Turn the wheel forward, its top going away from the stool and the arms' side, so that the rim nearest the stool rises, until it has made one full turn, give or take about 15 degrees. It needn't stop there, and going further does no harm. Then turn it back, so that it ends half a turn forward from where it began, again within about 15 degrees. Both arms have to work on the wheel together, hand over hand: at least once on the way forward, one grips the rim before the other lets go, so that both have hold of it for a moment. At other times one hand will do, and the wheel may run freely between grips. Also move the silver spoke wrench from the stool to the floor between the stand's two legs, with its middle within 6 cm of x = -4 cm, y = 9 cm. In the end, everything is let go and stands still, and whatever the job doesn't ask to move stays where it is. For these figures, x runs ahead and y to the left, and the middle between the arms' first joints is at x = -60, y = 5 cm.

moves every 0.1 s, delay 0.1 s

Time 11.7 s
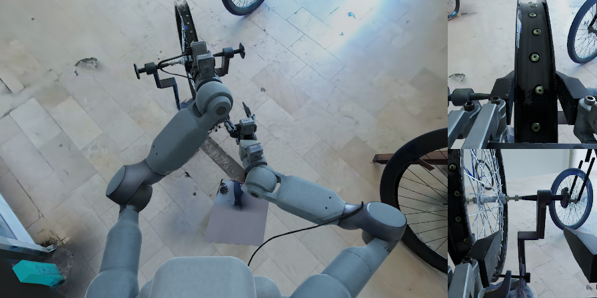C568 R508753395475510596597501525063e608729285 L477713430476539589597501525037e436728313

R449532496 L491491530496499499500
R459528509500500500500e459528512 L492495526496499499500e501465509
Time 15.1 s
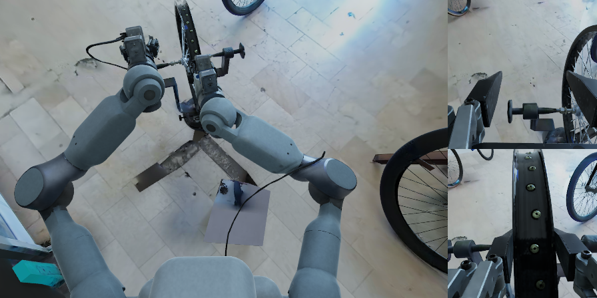C568 R479719422476535591597501525037e575716313 L437698424477545586597501526064e392699304

R490480540494500499500e472453513 L500496498
R492485536496501498500 L503498499e495484496
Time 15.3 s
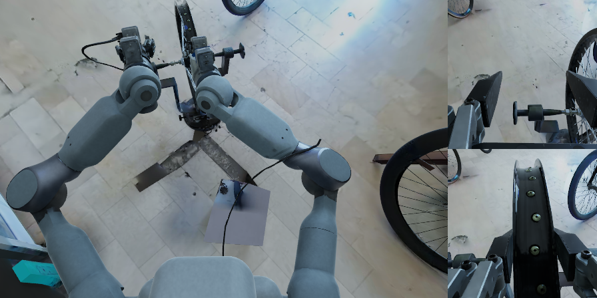C568 R476713433477541588597501525037e567705317 L434697423476544587597502526064e390695302

R493491529496501499500 L504498500e495480496
R494494523497500499500 L501495500
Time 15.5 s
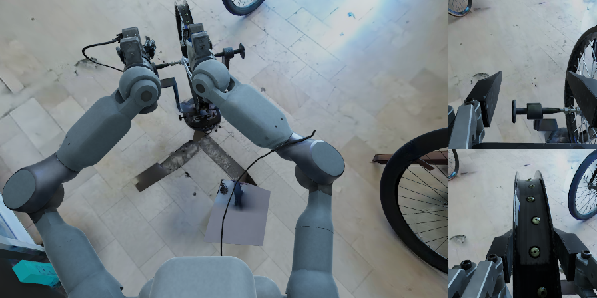C568 R475710440477544587597501525037e561699319 L435698423476544587597501526064e389693301

R496497515e486473501 L502497500
R498498509499500499500e493474500 L503498500
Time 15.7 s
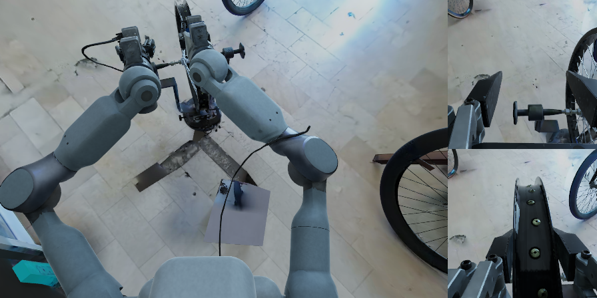C568 R474709444477546586597502525037e557695319 L435697423476544587597502526064e388691301

R500499502 L502499500e497483496
R501500496 Le496480495
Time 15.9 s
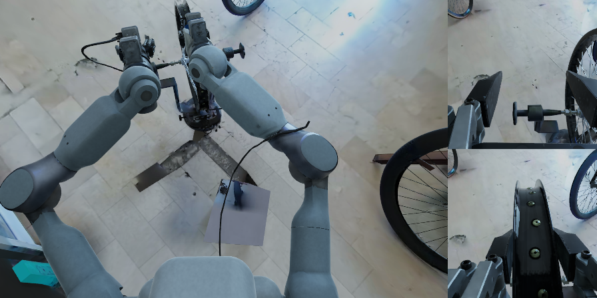C568 R473709445477547585597501525037e556691319 L435697423477544587597501525064e388690301

R503502487502500501500 L498497500
R504503480503500502500e526496497
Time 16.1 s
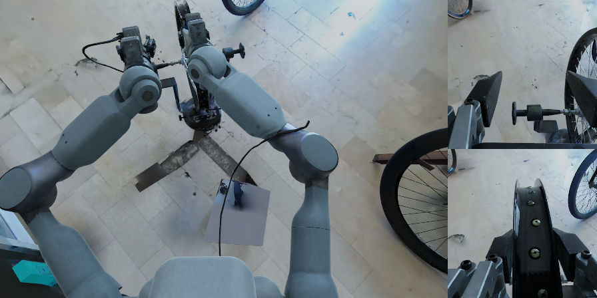C568 R474709444478546586597500525037e557690319 L435696423476543587597502525064e388687300

R505506472504500502500e532497495
R507508467505499500500 Le498485496
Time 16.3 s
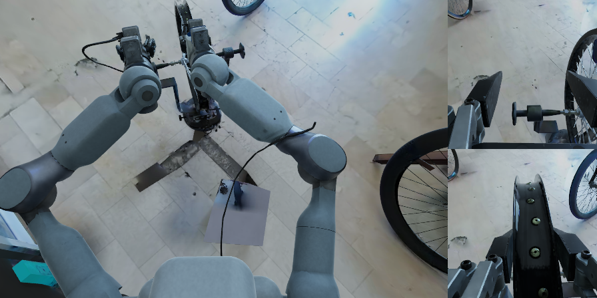C568 R475710440477544587597502524037e563691318 L435696423476543587597502525064e388687300

R508515460506499501500 Le497483495
R510520456507499501500 L498498500
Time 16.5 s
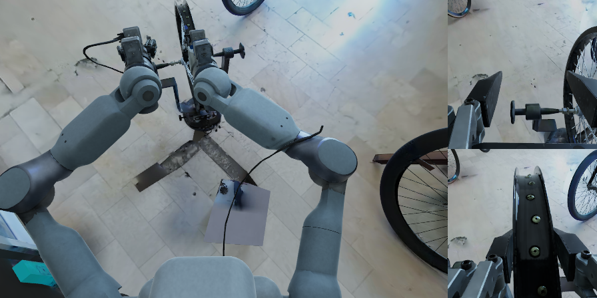C568 R477713433477540589597502524037e570692317 L436697423477544587597501525064e388685300

R509529454507499501500 L504500501
R510534455507500502500 L509500502
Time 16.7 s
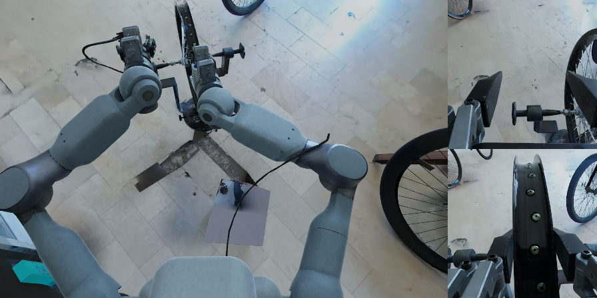C568 R479717425477535591597501524037e577697315 L435696423476543587597502525064e388684300

R509541459507499502500 L522500507
R508545463507499502500e521539485 L530500510e523486515
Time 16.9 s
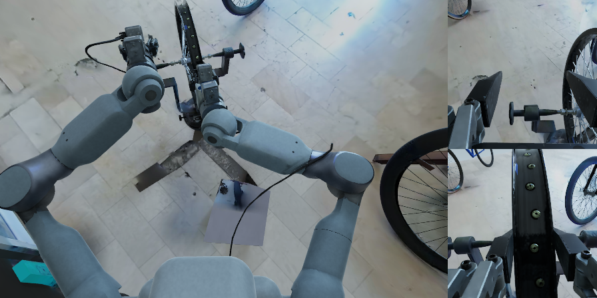C568 R481724416476529593597501524037e582702312 L438696424477543587597502525064e390683301

R506550469506500502500e514542485 L543501515e535485521
R505555472506500502500 L548499520
